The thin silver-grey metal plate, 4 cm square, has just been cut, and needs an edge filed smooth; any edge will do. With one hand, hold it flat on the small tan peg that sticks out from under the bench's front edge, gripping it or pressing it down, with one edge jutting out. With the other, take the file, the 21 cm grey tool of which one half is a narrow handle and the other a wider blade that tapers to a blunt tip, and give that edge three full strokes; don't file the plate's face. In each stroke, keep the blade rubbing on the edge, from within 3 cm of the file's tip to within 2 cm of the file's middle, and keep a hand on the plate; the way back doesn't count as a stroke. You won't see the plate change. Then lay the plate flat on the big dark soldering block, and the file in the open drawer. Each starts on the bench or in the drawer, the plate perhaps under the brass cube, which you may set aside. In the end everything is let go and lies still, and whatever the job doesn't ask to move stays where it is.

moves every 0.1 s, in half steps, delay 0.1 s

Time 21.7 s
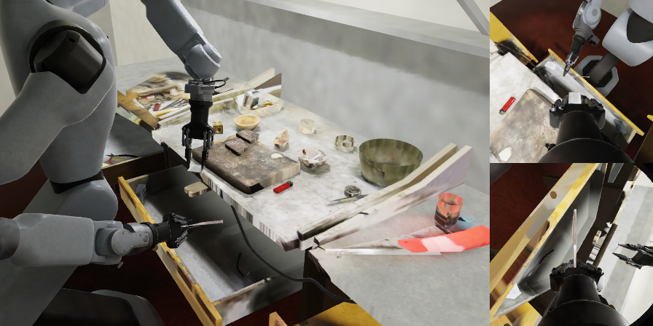C529 R472692499561543566496418557007e381611388 L469660531494595469402501519039e420536604

R531534467474528544494 L596494543499466498490
R535536475473532542494e517554534 L592494540499468498490
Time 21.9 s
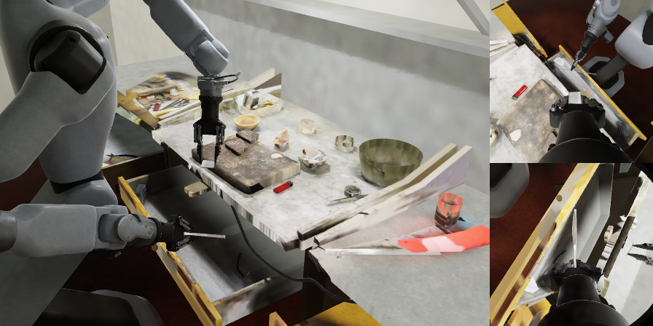C529 R473698494558561554517426565007e380613390 L478660535498595468400501507039e421538605

R543536484472534538494e538582553 L583494535499472498490
R542540494471534535494 L574492531499474498490
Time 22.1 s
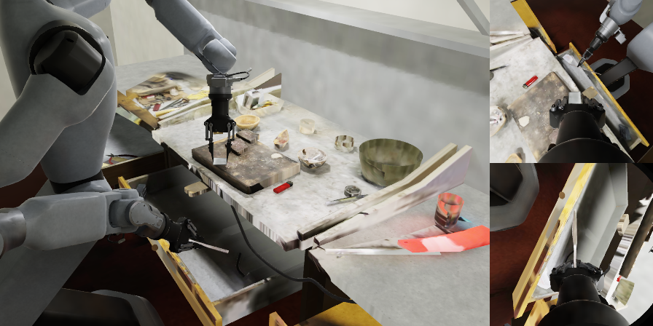C529 R477704490553576538537439570007e383620397 L486660538502594467400501497039e422539605

R540548497468536530494 L560502524501480498490
R540554499465536527494e593604601 L551510519501484498490
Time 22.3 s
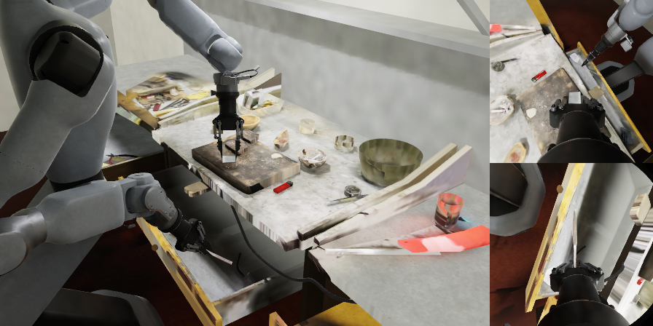C529 R481709489548586520553454571007e388631406 L492660541504594468401501489039e423541604

R531558501465532521494e609584583 L532516512499490498490e508526502
R530556503465524512494 L520520508e503526505
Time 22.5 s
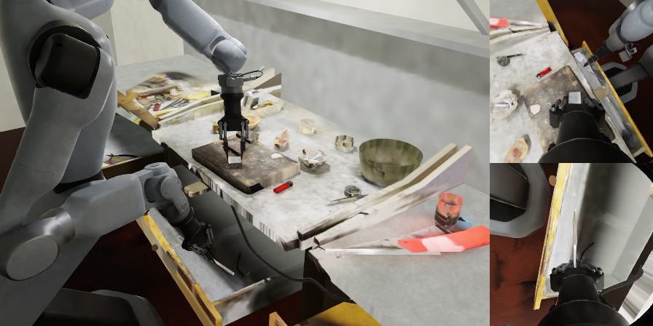C529 R484715487542591502565468569007e396639417 L495662541505594467401501485039e424543604

R513562504476516510494 L511516503
R509562505486510504494e558522528 L511510503
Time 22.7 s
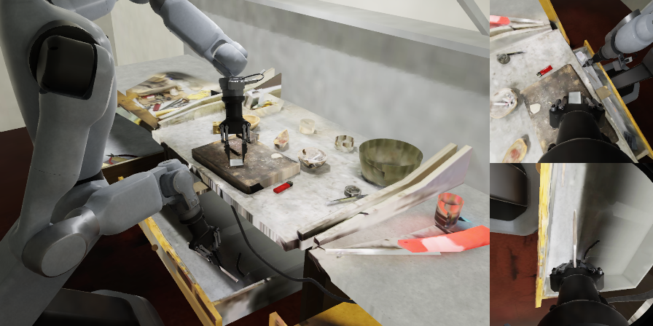C529 R485721488538592491571477567007e403644423 L495664542505594467401500485039e424545604

R501548496491506502494e554510493 L511502503
R505530497 L510500503
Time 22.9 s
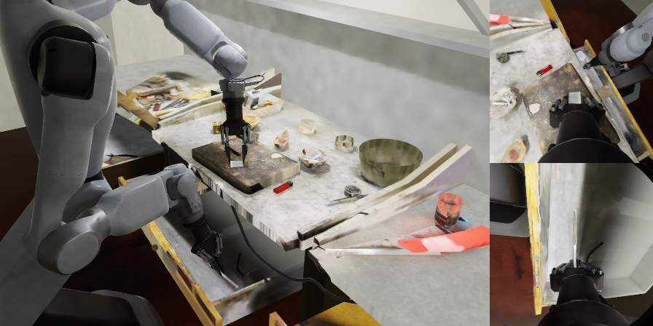C529 R485726488537592487573480565007e407645425 L495665542506594467401501484039e424546604

R502514501 L508498502
R502504499 L508498502
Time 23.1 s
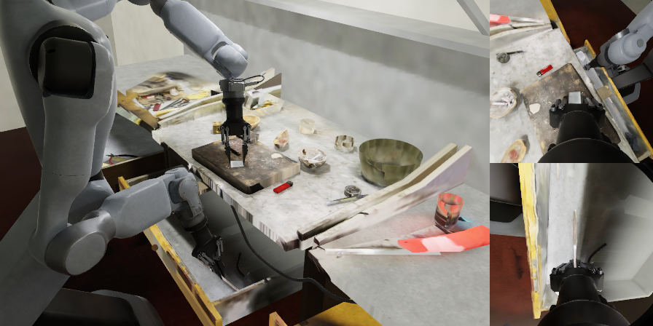C529 R485728488537592487573480566007e409646425 L495665542506594467401501484039e424546604

L508498502
L508498502
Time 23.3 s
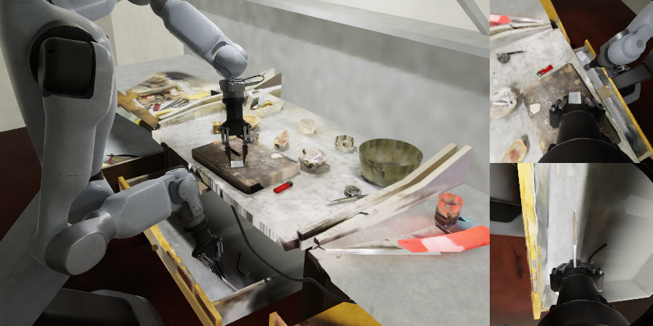C529 R485728488537592487573480566007e409646425 L495665542506594467401501484039e424546604

L506498502
hold
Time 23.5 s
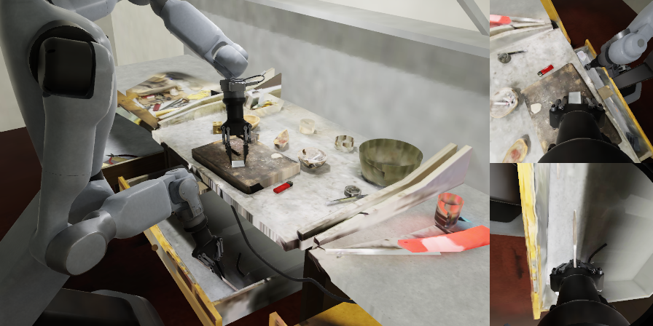C529 R486728488537592487573480566007e409646425 L496665542507594467401501484039e424546604

hold
hold
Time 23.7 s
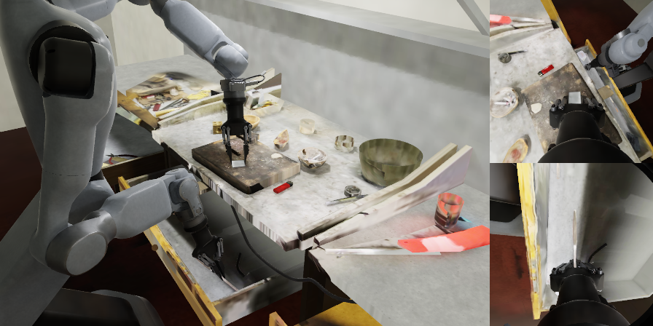C529 R486728488537592487573480566007e409646425 L496665542507594467401501484039e424546604

R500500500500500500516 L500500500500500500518
R500500500500500500516 L500500500500500500518
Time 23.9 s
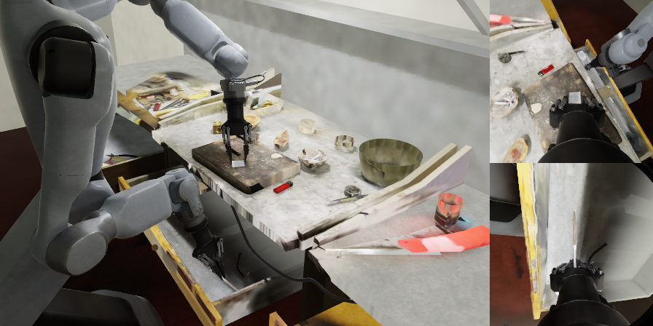C529 R486728488537592487573480566009e409646425 L496665542507594467401501484041e424546604

R500500500500500500513 L500500500500500500515
L500500500500500500505
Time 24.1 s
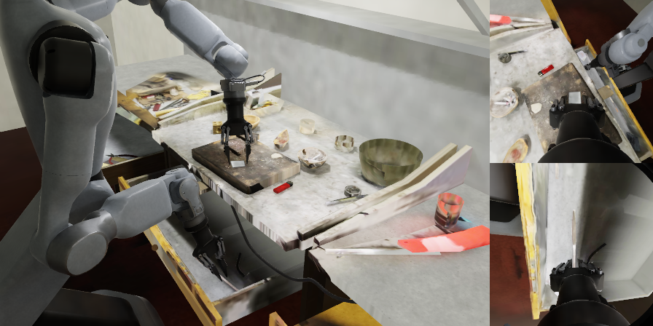C529 R486728488538592487573479566021e410646425 L496665542507594467401501484055e424546604

R497502497
R497502497
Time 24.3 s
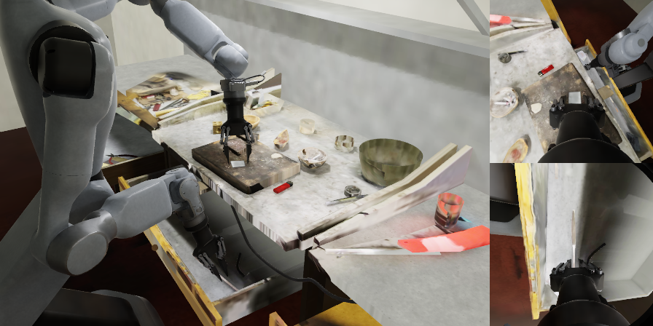C529 R486728488538592487573479566021e410646425 L496665542507594467401501484056e424546604

R497502497
R497492495 L500488500
R498480493 L500478500
R505456491 L498456501
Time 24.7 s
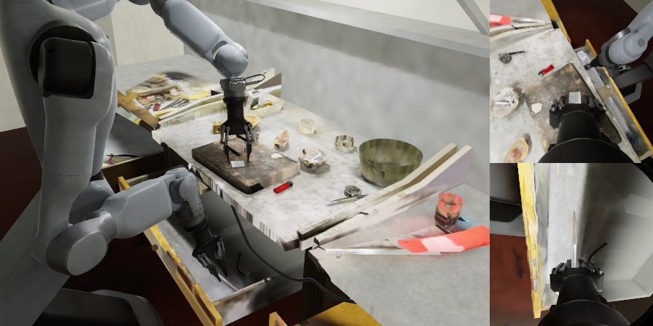C529 R485727487536592486573481566022e410646424 L496663542507594467401502485056e424544604

R510438488e519494470 L492442506
R514432481e509492471 L487436515
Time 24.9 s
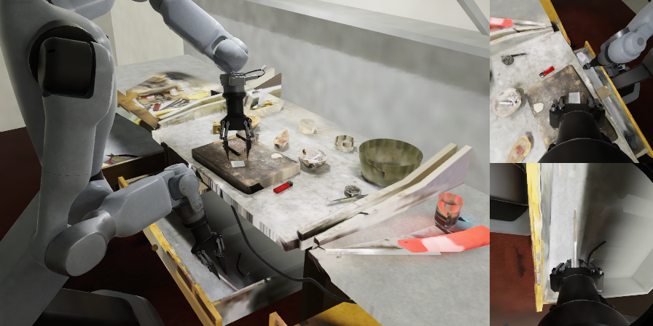C529 R485721485536592486573482566022e410645422 L496657543507594467401501484056e422541605

R517430478 L479440521
R511440478 L479450521
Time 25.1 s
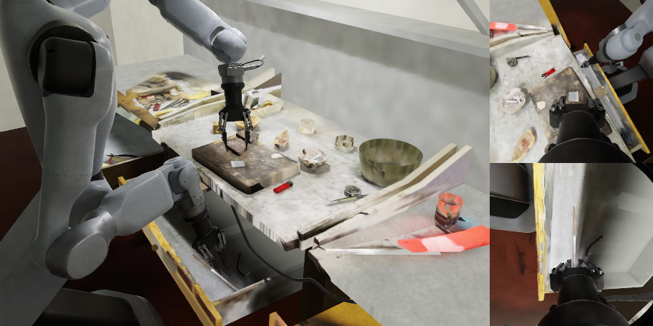C529 R488714483537592486572481567022e407644422 L494651545507594467401502485056e418538606

R504454480 L482460518
R505468485 L486472512
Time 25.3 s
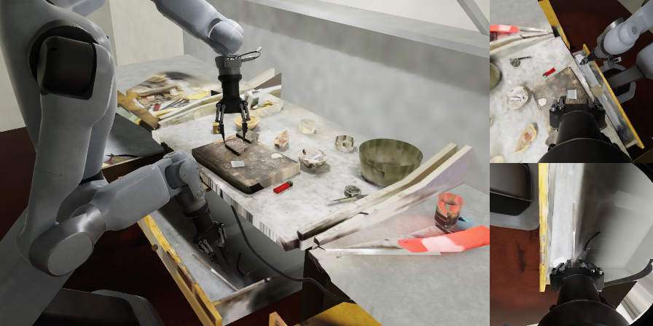C529 R488710481537592487572481566022e401644425 L492647546507594467401502485056e415535607

R505476489 L489482509
R503488497 L493492504
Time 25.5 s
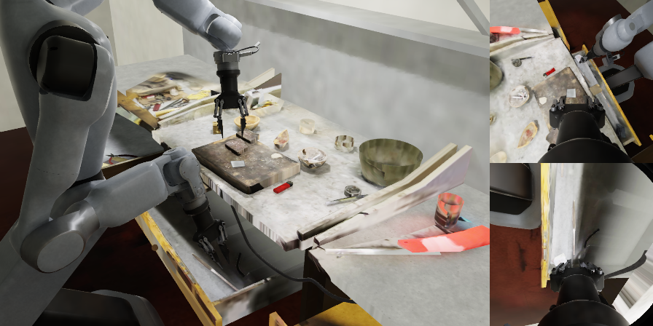C529 R488708479537592487572481566022e398644427 L491645547507594467401502485056e414534608

R502494501 L495496503
L496500501
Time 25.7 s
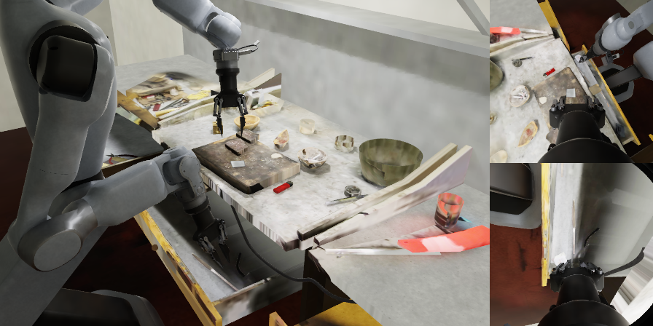C529 R488707479537592487573480566022e397643427 L491645547507594467401502485056e413534608

L496500501
R502496501
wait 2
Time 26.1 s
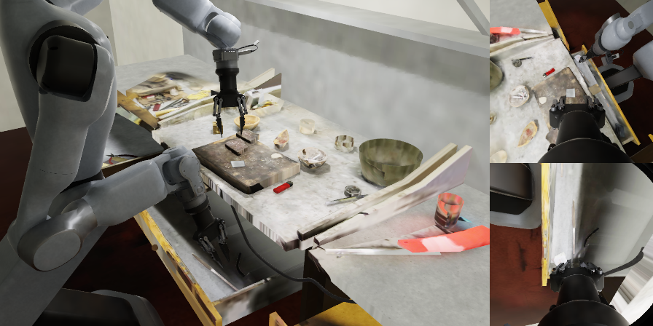C529 R488707479537592487573480566022e397643427 L491645547507594467401502485056e413534608

hold
hold
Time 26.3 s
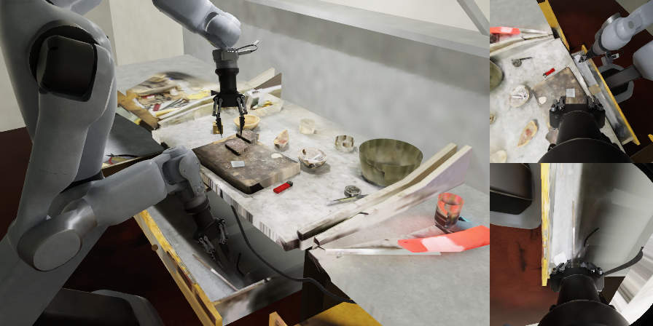C529 R488707479537592487573480566022e397643427 L491645547507594467401502484056e413534608

hold
hold
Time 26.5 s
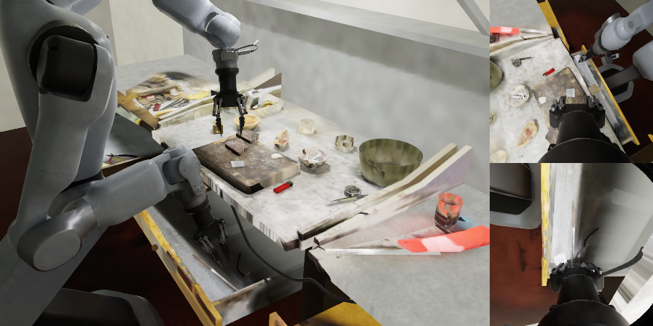C529 R488707479537592487573480566022e397643428 L491645547507594467401502484056e413534608

hold
hold
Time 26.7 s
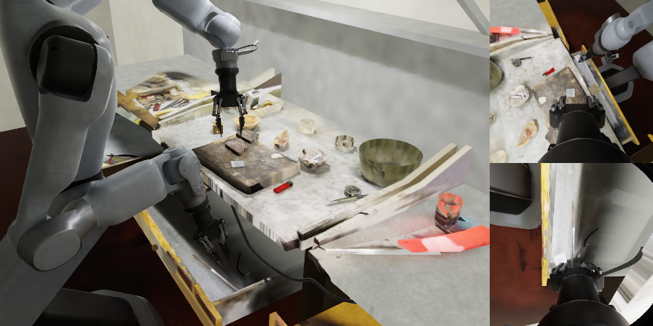C529 R488707479537592487573480566022e397643428 L491645548507594467401502484056e413534608

hold
hold
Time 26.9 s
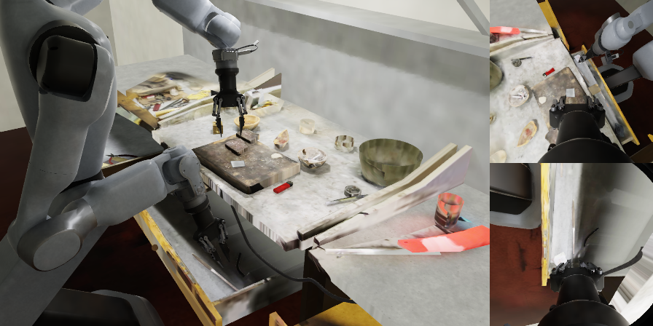C529 R488707479537592487573480566022e397643428 L491645548507594467401502484056e413534608

hold
hold
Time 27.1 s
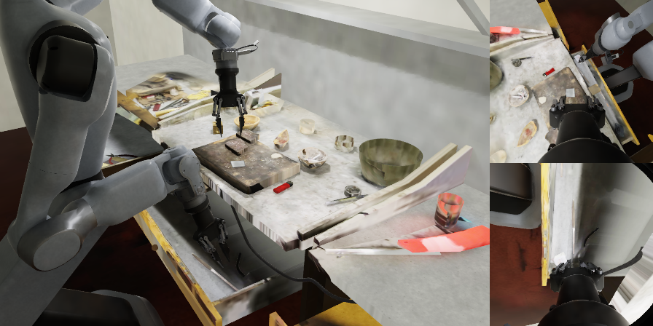C529 R488707479537592487573480566022e397643428 L491645548507594467401502484056e413534608

hold
hold
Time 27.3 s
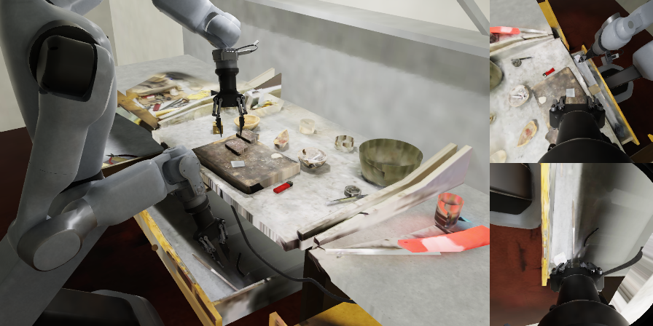C529 R488707479537592487573480566022e397643428 L491645548507594467401502484056e413534608

done
